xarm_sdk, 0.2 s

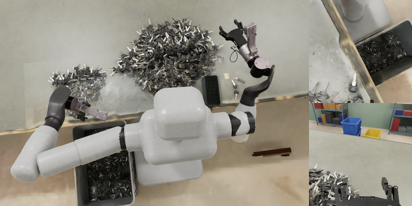R 466 -321 248, 93 28 -24, 29 -96 2, 71. L 172 414 52, -8 -9 -99, -91 42 3, 41. Camera -52 95 1350, 18 -3 -98, -12 -99 0
right.set_servo_cartesian([466.4, -321.5, 248.5, 174.8, -76.0, 22.0])
right.set_gripper_position(850)
left.set_servo_cartesian([171.8, 414.5, 51.7, 178.1, -6.4, -114.5])
left.set_gripper_position(493)

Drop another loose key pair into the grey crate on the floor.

left.set_servo_cartesian([181.6, 410.2, 49.7, 178.9, -5.4, -117.0])
left.set_gripper_position(494)
